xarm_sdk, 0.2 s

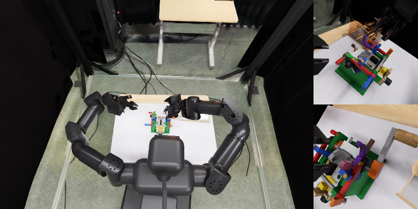R 432 -28 194, 5 43 -90, -87 -42 -25, 31. L 472 195 211, 5 -81 -59, -58 46 -67, 15. Camera -88 36 1337, 46 1 -89, 3 -100 1
right.set_servo_cartesian([431.7, -27.8, 194.0, -164.6, 20.5, -58.8])
right.set_gripper_position(253)
left.set_servo_cartesian([472.4, 194.9, 210.6, -131.2, -26.4, -155.3])
left.set_gripper_position(125)

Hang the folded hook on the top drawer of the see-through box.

right.set_servo_cartesian([433.0, -20.7, 194.1, -165.8, 18.9, -52.8])
right.set_gripper_position(248)
left.set_servo_cartesian([472.2, 194.8, 210.6, -131.2, -26.4, -155.3])
left.set_gripper_position(123)
